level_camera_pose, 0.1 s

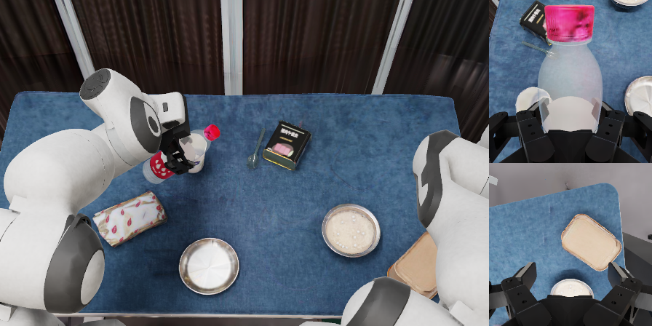R 442 1118 531, 0 100 0, -19 0 -98, 85. L -126 1164 692, 43 90 10, 14 4 -99, 54. Camera 1359, 0 87 50, 100 0 0
R610780383500600500481500402085 L469791423543590510514504401054

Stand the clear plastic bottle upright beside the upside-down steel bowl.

L461787424554583513514506401015
